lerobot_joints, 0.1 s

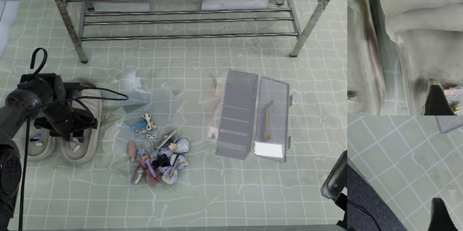R joints -3 41 -35 11 66 -61, 153 -272 161, 39 12 -91, 78 -57 26, 31. L joints 1 104 -62 -2 53 0, 320 299 34, -4 0 -100, -1 -100 0, 30. Camera 9 49 761, 45 0 -89, -1 -100 0
{"right_j1.pos": -3.0, "right_j2.pos": 41.0, "right_j3.pos": -35.4, "right_j4.pos": 11.4, "right_j5.pos": 65.7, "right_j6.pos": -61.4, "right_grip.pos": 31, "left_j1.pos": 1.4, "left_j2.pos": 104.0, "left_j3.pos": -62.4, "left_j4.pos": -2.2, "left_j5.pos": 52.8, "left_j6.pos": 0.3, "left_grip.pos": 30}

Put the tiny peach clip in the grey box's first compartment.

{"right_j1.pos": -3.0, "right_j2.pos": 41.0, "right_j3.pos": -35.4, "right_j4.pos": 11.4, "right_j5.pos": 65.7, "right_j6.pos": -61.4, "right_grip.pos": 30, "left_j1.pos": 1.3, "left_j2.pos": 104.4, "left_j3.pos": -62.0, "left_j4.pos": -2.5, "left_j5.pos": 51.6, "left_j6.pos": 0.4, "left_grip.pos": 29}
